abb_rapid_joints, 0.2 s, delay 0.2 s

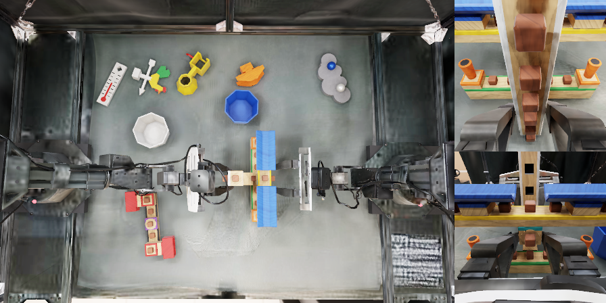R joints -1 14 70 -1 -75 0, 1 -94 94, -1 98 -18, 100 1 0, 31. L joints 0 12 45 -3 -27 3, -1 -1 78, 0 -86 -51, -100 0 0, 31. Camera -8 10 864, 10 -1 -100, 1 -100 1
T_ROB_R: MoveAbsJ [-0.8,13.7,70.0,-1.1,-74.8,0.4], vmax, fine, tool0;
T_ROB_R: g_MoveTo 30.9;
T_ROB_L: MoveAbsJ [-0.5,11.5,45.3,-3.5,-27.2,3.4], vmax, fine, tool0;
T_ROB_L: g_MoveTo 31.1;

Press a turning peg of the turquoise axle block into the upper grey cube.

T_ROB_R: MoveAbsJ [-0.7,14.6,69.9,-1.0,-75.3,-0.1], vmax, fine, tool0;
T_ROB_R: g_MoveTo 17.9;
T_ROB_L: g_MoveTo 17.7;
